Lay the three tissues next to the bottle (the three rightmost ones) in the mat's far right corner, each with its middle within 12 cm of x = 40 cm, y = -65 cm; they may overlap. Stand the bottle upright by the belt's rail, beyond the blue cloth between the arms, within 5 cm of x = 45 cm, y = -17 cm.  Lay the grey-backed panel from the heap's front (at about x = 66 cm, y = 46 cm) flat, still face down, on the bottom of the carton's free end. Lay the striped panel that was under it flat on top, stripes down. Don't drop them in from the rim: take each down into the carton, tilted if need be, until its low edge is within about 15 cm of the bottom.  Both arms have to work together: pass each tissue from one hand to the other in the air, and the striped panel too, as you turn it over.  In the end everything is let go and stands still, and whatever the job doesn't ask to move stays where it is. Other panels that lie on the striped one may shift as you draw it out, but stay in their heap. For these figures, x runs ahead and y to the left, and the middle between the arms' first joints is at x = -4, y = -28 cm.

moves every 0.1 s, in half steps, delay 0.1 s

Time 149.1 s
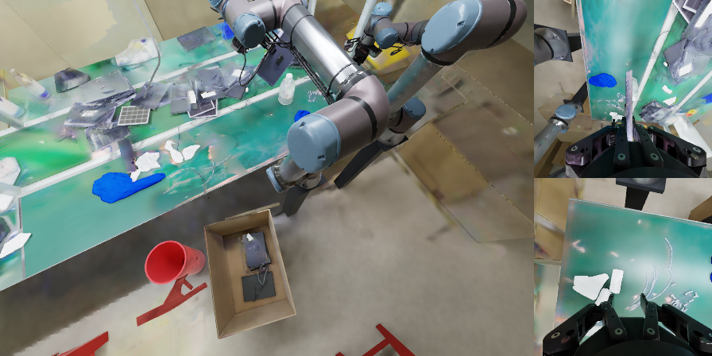C567 R622712506492600498421492440055 L507637445549579537439500579012

R261350473500394558500
R311378473502416546500
R300360456504412552500
R289340436506406556500
R334370444504426546500
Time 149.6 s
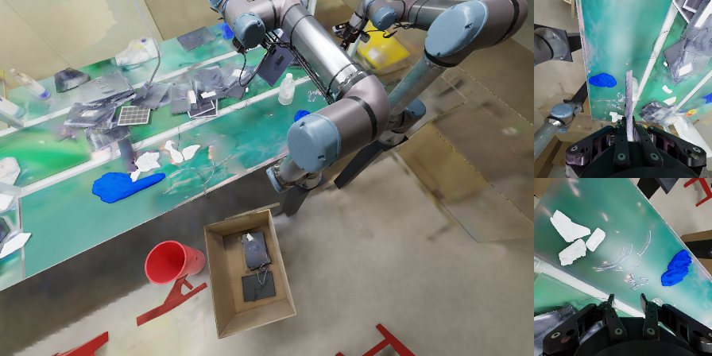C567 R591693503469594488462477411055 L507637445549579537439500579012

R317344425506418554500
R310326405508414560500
R349358420508432548500
R342338402510428554500
R346326390510428558500
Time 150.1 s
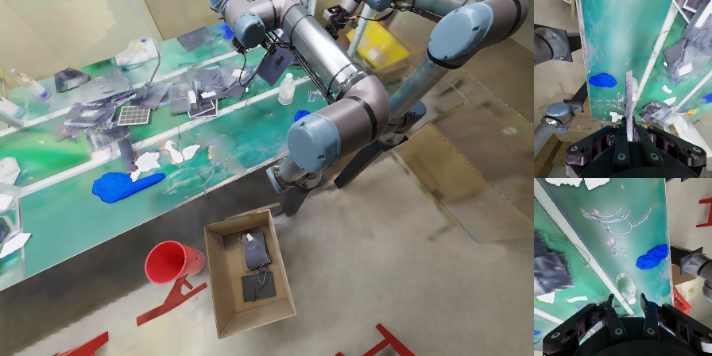C567 R563670492452584474509476403055 L507637445549579537439500579012

R378360411508444546500
R380350399508442550500
R388350396508444550500
R396352394510448550500
R410364403508454546500
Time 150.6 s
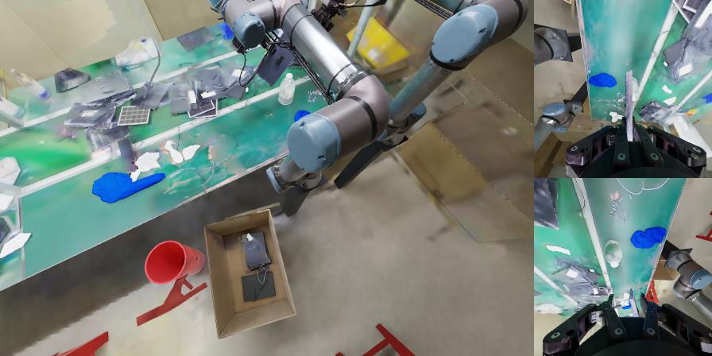C567 R544647477442571461544487411055 L507637445549579537439500579012

R433394423507466536500
R456430448505476524500
R475460469503486514500
R487480484500492506500
R494490492
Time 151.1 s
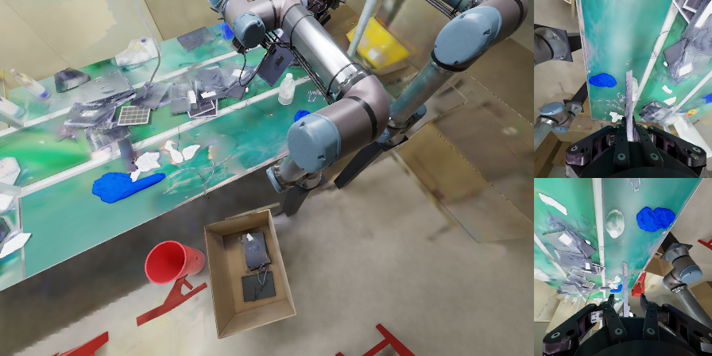C567 R534633467438562453560499420055 L507637445549579537439500579012

R496496496
hold
hold
hold
hold
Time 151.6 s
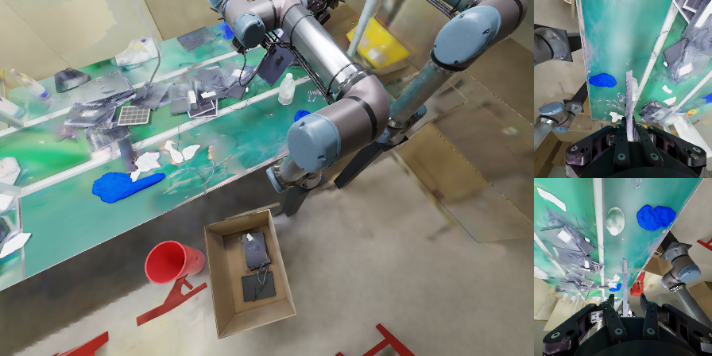C567 R534632466438562452561500421055 L507637445549579537439500579012

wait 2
L506492506
L514486511
L523478517
L529472519
L527474519
L529472519
L529472521
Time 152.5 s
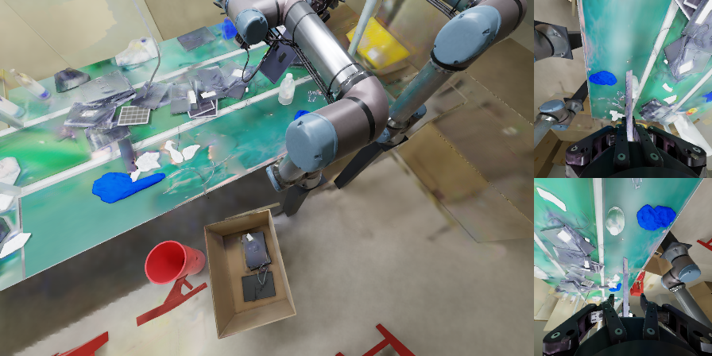C567 R534632466438562452561499421055 L511634447549579537439501579012

L531470521
L531470521
L529472519
L521478515
L514484509
